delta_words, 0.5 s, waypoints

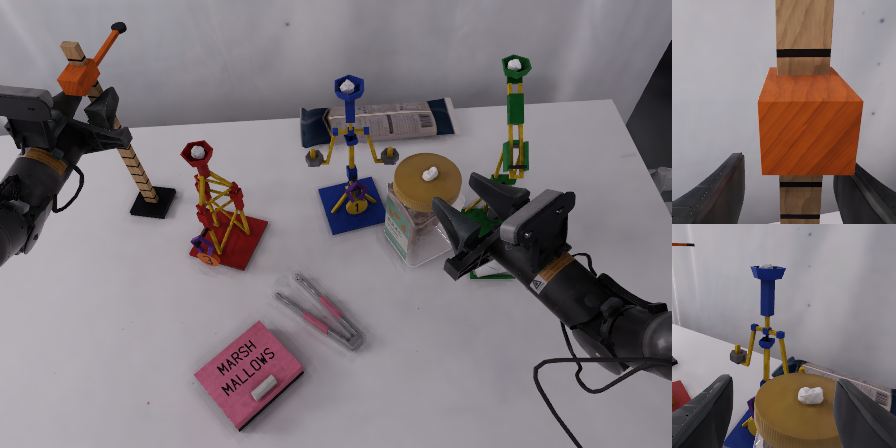R 127 497 388, -59 2 81, 81 1 59, 54. L -349 466 549, 16 3 99, 99 1 -16, 44. Camera 707, -3 82 58, 100 4 0

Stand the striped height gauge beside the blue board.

R right 0 open 1 L right 4 down 9 away 1 tipaway 2 cw 1 tipright 1 open 1
